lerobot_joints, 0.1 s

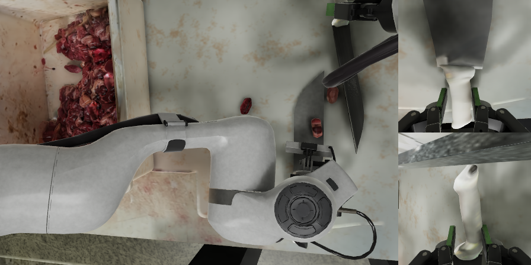R joints -31 72 43 -103 34 171 -52, 639 -69 37, 24 67 -70, 16 -74 -65, 42. L joints -141 -78 125 -137 93 122 -86, 250 3 24, -22 2 -98, -8 -100 -1, 41. Camera 453 -14 841, -6 28 -96, -2 -96 -28
{"right_j1.pos": -31.1, "right_j2.pos": 71.8, "right_j3.pos": 43.0, "right_j4.pos": -102.9, "right_j5.pos": 34.0, "right_j6.pos": 171.1, "right_j7.pos": -51.6, "right_grip.pos": 46, "left_j1.pos": -141.1, "left_j2.pos": -77.9, "left_j3.pos": 124.7, "left_j4.pos": -137.4, "left_j5.pos": 93.4, "left_j6.pos": 121.9, "left_j7.pos": -85.9, "left_grip.pos": 45}

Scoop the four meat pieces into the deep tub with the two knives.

{"right_j1.pos": -32.7, "right_j2.pos": 73.7, "right_j3.pos": 45.1, "right_j4.pos": -103.8, "right_j5.pos": 34.1, "right_j6.pos": 174.4, "right_j7.pos": -53.1, "right_grip.pos": 3, "left_j1.pos": -141.3, "left_j2.pos": -78.2, "left_j3.pos": 125.1, "left_j4.pos": -137.2, "left_j5.pos": 93.4, "left_j6.pos": 122.1, "left_j7.pos": -85.4, "left_grip.pos": 1}
